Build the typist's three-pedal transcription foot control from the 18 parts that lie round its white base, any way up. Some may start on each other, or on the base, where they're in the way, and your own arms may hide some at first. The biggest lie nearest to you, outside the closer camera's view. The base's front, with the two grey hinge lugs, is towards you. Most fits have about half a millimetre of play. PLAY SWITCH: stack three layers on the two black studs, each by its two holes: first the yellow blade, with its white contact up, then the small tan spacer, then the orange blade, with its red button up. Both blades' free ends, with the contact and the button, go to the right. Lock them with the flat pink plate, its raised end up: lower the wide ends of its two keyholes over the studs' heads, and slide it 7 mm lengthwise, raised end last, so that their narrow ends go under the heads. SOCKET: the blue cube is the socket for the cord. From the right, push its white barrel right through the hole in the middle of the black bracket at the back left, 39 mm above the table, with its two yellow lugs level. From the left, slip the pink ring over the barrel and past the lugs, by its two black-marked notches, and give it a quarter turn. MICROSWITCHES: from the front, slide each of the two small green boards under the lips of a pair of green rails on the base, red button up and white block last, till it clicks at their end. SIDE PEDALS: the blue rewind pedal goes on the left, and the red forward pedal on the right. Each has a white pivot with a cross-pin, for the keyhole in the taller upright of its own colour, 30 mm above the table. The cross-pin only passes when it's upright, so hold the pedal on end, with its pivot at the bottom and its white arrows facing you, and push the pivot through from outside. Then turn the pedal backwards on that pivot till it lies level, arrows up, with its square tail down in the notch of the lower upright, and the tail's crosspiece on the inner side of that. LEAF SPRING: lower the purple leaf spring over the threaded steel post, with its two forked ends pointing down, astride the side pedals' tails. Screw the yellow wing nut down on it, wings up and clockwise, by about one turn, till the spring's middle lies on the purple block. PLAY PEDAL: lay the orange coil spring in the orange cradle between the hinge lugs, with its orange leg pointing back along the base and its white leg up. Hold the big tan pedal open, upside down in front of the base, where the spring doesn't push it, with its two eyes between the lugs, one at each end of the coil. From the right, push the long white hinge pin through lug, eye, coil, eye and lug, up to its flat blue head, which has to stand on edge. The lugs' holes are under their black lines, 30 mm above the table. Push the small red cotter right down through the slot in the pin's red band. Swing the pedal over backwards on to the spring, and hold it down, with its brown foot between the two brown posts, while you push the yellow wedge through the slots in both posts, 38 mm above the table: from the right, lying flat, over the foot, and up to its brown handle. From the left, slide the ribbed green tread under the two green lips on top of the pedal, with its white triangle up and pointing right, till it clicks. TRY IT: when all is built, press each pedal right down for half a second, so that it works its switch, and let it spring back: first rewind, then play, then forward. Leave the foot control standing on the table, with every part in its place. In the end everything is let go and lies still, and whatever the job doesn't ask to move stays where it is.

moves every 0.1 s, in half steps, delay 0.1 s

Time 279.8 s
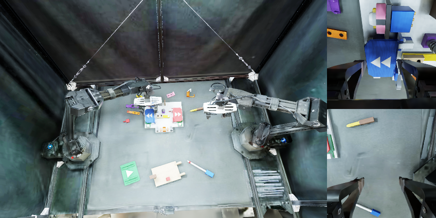C564 R559722341500600500400500500062 L473749357502596473400500495052

L517494492495498494500
L515494492
L515494492
L515494492
L516494494
L517492492
L513492494
L513492494
L513494494
L515494492
L507496496499500499500
L500502503500500500500
L500500500500500500514
L501500501500500500511
